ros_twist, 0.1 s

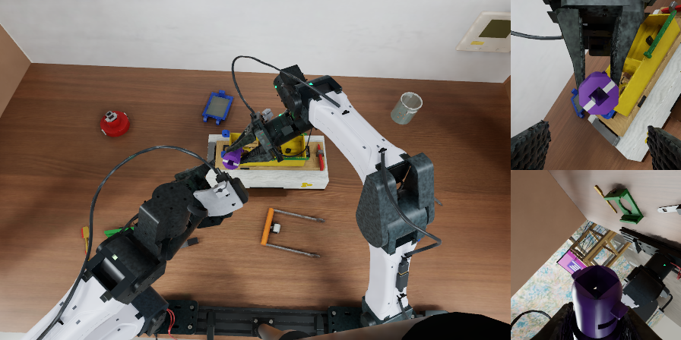R 314 71 222, -35 84 -41, -51 -54 -67, 28. L 243 102 254, 83 -38 -40, -55 -52 -65, 61. Camera -32 33 836, 45 0 -89, 3 -100 2

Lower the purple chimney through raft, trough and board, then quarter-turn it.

right_twist: {linear: {x: -0.007, y: 0.008, z: -0.004}, angular: {x: 0.00, y: 0.00, z: 0.00}}
right_gripper: {position: 0.000}
left_twist: {linear: {x: 0.000, y: 0.000, z: 0.000}, angular: {x: 0.00, y: 0.00, z: 0.00}}
left_gripper: {position: 0.062}
